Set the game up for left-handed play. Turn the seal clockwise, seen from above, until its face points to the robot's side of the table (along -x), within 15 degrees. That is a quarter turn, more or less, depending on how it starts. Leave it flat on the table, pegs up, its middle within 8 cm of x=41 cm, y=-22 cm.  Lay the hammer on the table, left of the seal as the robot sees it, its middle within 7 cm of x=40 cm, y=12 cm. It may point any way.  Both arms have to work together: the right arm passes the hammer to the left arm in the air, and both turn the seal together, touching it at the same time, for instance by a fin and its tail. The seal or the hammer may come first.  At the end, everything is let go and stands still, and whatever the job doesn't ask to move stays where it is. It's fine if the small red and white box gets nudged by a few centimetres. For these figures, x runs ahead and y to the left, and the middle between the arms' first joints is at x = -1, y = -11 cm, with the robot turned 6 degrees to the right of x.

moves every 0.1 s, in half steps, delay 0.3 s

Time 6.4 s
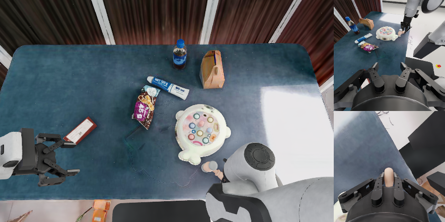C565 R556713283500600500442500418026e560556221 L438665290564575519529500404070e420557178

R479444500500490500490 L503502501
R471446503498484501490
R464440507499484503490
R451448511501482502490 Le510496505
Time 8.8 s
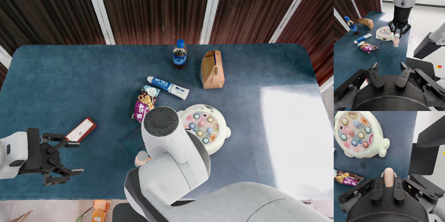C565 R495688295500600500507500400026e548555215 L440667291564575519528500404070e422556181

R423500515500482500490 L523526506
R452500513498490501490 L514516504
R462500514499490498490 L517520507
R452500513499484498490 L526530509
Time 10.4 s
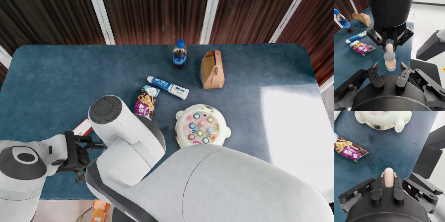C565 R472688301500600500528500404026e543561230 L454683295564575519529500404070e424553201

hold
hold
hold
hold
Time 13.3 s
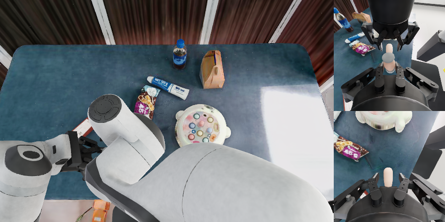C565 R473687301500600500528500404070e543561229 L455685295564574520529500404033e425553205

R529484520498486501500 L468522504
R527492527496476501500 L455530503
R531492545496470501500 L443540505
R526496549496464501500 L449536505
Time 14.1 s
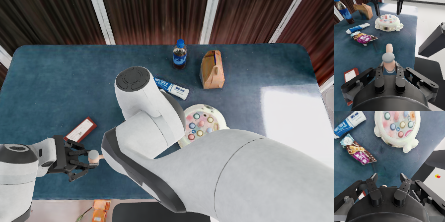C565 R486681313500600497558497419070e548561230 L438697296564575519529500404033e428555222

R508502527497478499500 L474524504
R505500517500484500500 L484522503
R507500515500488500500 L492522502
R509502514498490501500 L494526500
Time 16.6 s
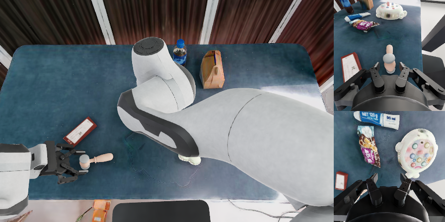C565 R496683330503600491595495470070e551568244 L427709297564574519529500404062e430561238

R510506512496482501500 L498442494
R510506514496478501500 L522452495497494503500
R513506515498474501500 L544458493493488504500
R509504510498484501500 L540474494495492504500
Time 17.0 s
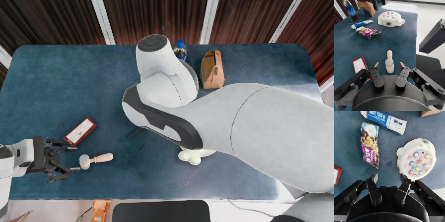C565 R498685333504599490599495486070e552570247 L425693297564574520529500404062e426555221

R509506508498488501500 L542490495495490504500
R507504508498482501500 L551506497491484505500
R510506512498480501500 L579502497492482507500
R507504508497490499500 L547500498497490503500
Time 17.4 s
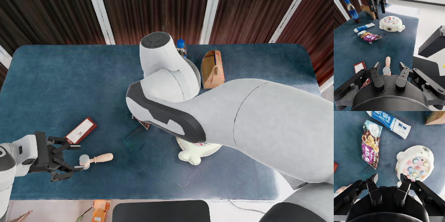C565 R500687335505599489600495500070e553572249 L432687296562576521536497407062e423553207

R507504508497490499500 L539500498496490501500
R507504508498482501500 L550502499492486502500
R510506512498480501500 L577502497492484507500
R509504508500490500500 L549502497495488506500
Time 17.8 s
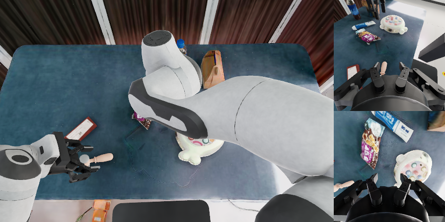C565 R502688337506599488599495510070e554574251 L444687295558578524545493411062e424553203

R506504506500490500500 L541500498495488504500
R506504506498482501500 L551500497492484502500
R510506512498480501500 L578500495491484505500
R507504510498488501500 L549502497495490504500
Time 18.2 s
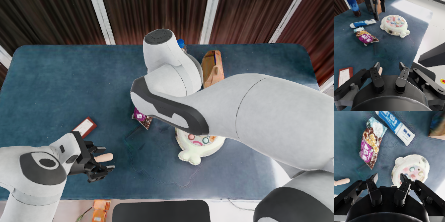C565 R503689339507599488598495520070e554575253 L455688295553581525554490416062e426553202

R507504508498488501500 L540502500495490504500
R506504506498484501500 L551502501492484502500
R510506512498482501500 L579502497491482505500
R507504508498488501500 L550504499495490506500
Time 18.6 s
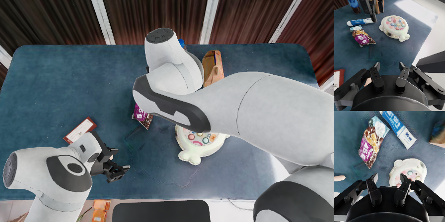C565 R505690341508599488595496531070e555577254 L466687294549584525562487422062e429552204

R506502506498488501500 L540502500497490503500
R507504508498484501500 L550500499492484502500
R512506511498482501500 L576502495491482505500
R507506508498488501500 L552504499495490506500
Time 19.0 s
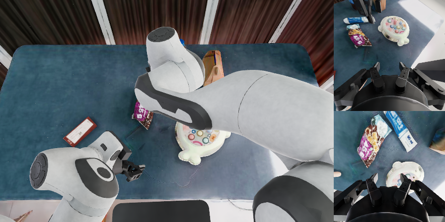C565 R507691342509599488591497541070e556578256 L478687294544586526569485429062e434552207

R506504506498488501500 L540504500495490504500
R507502508497482499500 L550500499492484502500
R510506512498482501500 L577500497491484505500
R507504508498488501500 L549504497495490506500
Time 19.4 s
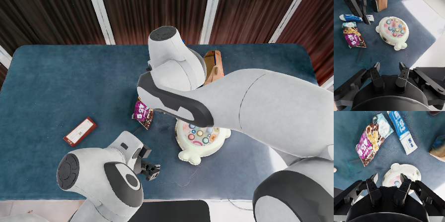C565 R508692344510599488586498550070e556580257 L489688293540588526576484438062e439553210

R507504508500488500500 L538504501495490504500
R507504510500484500500 L548500500493484504500
R507506510498484501500 L570502495491484505500
R506506506498488501500 L549504497495488504500
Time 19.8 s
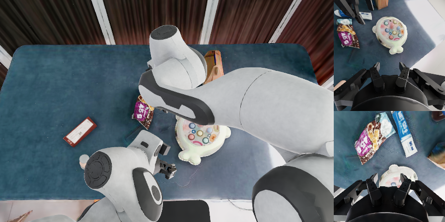C565 R510693346511599488581498559070e557581259 L501688292535590525582483446062e444553212

R506502506498490501500 L532508501497492503500
R504500505498488501500 L526510502497490503500
R506502505498490501500 L531512499495492504500
R504504505500492500500 L523510501497494503500
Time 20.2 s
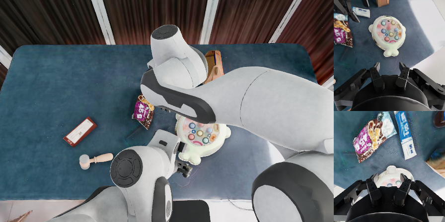C565 R511694348512599488575499566070e557583260 L512688292531592524587482454062e448554214

R503502503500494500500 L517506501498494501500
R501500504500494500500 L516506499
R503500503 L516506499498496501500
R503502501498496501500 L515506500
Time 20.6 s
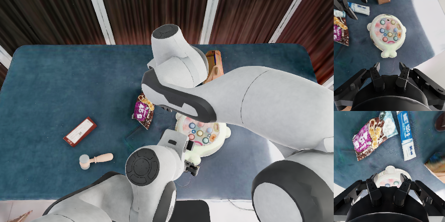C565 R512694349513599488571499570070e557583260 L517690291528593523590483460062e450555217

R503502501498494501500 L515506500497496503500
L511506501
L507504502
hold
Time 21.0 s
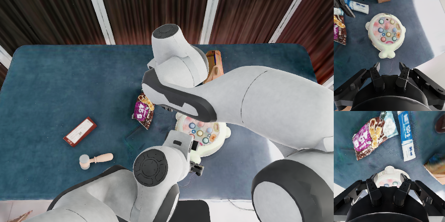C565 R513695349513598488569500573070e557584260 L520690291527594522591483462062e451555219

hold
hold
R500512500 L501516496500500500460
R500522500 L500528494500500500460
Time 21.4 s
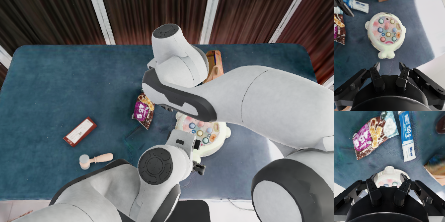C565 R513695349513598488568500573070e558584261 L520691291526594522591483463062e452556220

R500546500 L500554494500500500460
R502558499 L501562496502500499460
R503554497 L502558499501500497460
R505542494 L504544505501500497468
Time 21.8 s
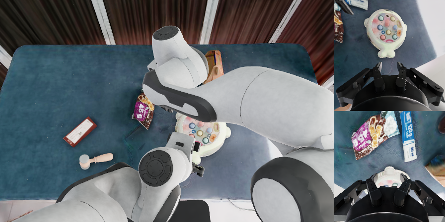C565 R513699349513598488568501573070e558586262 L520697290526594522591483463041e454557224

R505530496 L504532507500500500477
R505528494 L506528505500500500486
R503526497 L507524502500500500495
R503520497 L502520506
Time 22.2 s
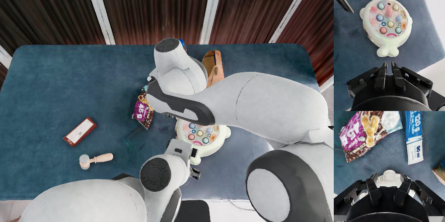C565 R514708348513598488568501573070e558589264 L520707290526594522591483463005e460562234

R503514497 L502516506
R501514497 L505512503
R501516497 L503514503
R502516499 L503514503
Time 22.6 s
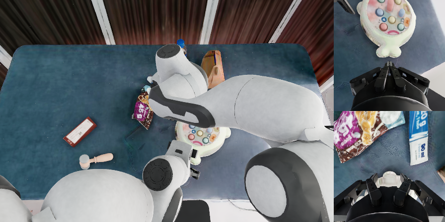C565 R514713347513598488568501573070e558591265 L520712291526594522591483463001e462565238

R504514499 L503512503
R502506499 L503506503
hold
hold
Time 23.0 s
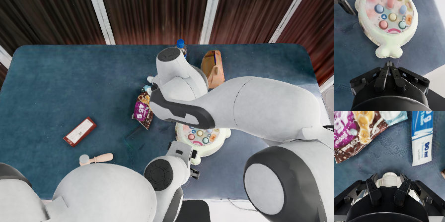C565 R515716347513598488568501573070e558591266 L521715291526594522591483463001e463567240

hold
hold
hold
hold
hold
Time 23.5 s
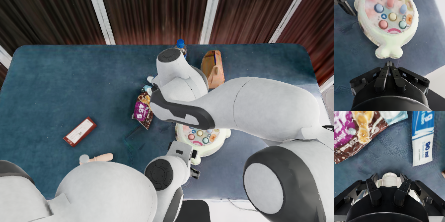C565 R515716347513598488568500573070e558592266 L521715291526594522591483463001e464567241

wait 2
R500500500500500500460 L501500502
R500500500500500500460 L501500504
R499500498500500500460 L502500508
R499500498500500500460 L503500510
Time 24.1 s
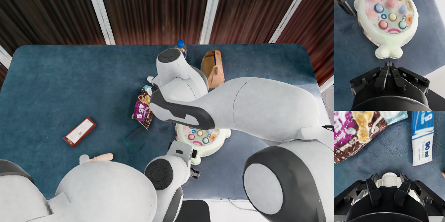C565 R515716347513598488568500573066e558591266 L521715291526594522591483463001e464568241

R501500497500500500460 L504500511
R501502496500500500462 L504500511
R502502493500500500466 L501502510
R502502493500500500466 L500502508
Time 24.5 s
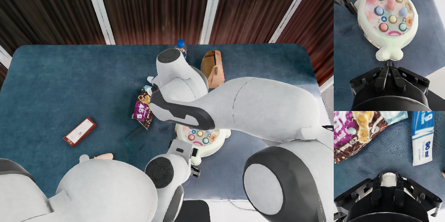C565 R515716347513598488568500573034e558591266 L522715293527594522591483463001e464568242

R502502493500500500466 L500500506
R503502495 L500498508
R503502495 L500498506
R503502495 L500498506
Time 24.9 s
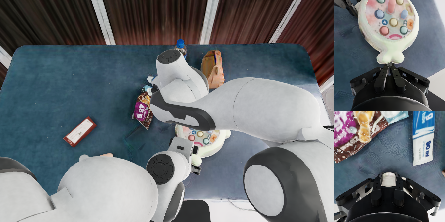C565 R515716346513599489568500573034e558591265 L522715294526594522591483463001e464568242

R502502493 L498498507
R502502493 L500498506
R503502495 L498498507
R503502495 L500498506
R503502495 L500498506
R502502493 L500498506
R503502495497504499490 L494498506500504500499
R505502494497508499490 L487498506500508500499
R506502494497518499490 L475498506501516502499
R508502491498524501490 L464498507503524503499
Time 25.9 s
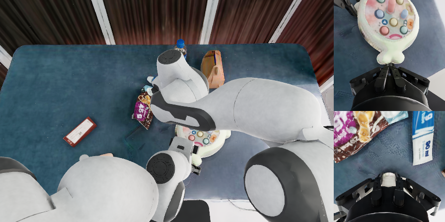C565 R515716346513599489569499573034e558590265 L522715294527594521591483462001e463568243

R512502490498530501490 L456496507501530504499
R513502488498534501490 L453496510501534504499
R514502485498536501490 L454494512501536504499
R516502485498536501490 L459494515503536503499
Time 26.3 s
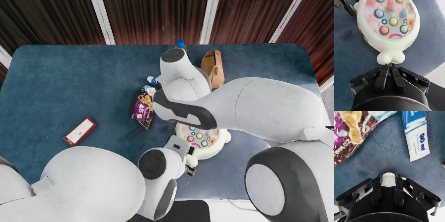C565 R518716346511599487580499560034e559590265 L516715294528595517583485446001e456568246

R517502482498536501490 L465494515503534503499
R517502482498534501490 L468494518503534503499
R517502480498534501490 L472494519503536503499
R517500482498536501490 L474496523503536503499
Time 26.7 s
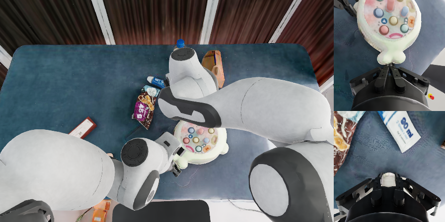C565 R522716345507599485593499536034e560588264 L506716296528595510566489426001e445567249

R519500480498536501490 L479496525505536503499
R518500478498536501490 L482496524505536503499
R518500476499534503490 L485496526503536503499
R518500476501534502490 L487496527503536501499
